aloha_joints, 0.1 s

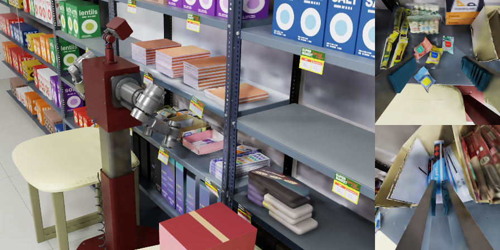R joints 142 -111 -19 58 -2 -58 -47, 428 121 41, 74 38 -55, 5 -85 -52, 9. L joints 58 52 89 121 -41 -113 158, 367 400 142, 56 1 -83, 5 -100 2, 74. Camera -848 -1966 1091, 50 78 -38, 84 -54 0
[1.016, 0.902, 1.553, 2.114, -0.722, -1.965, 2.755, 1.00, 2.475, -1.943, -0.340, 1.016, -0.035, -1.007, -0.818, 0.12]

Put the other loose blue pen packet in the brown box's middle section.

[1.016, 0.902, 1.553, 2.114, -0.722, -1.965, 2.755, 1.00, 2.475, -1.942, -0.340, 1.017, -0.035, -1.007, -0.818, 0.04]
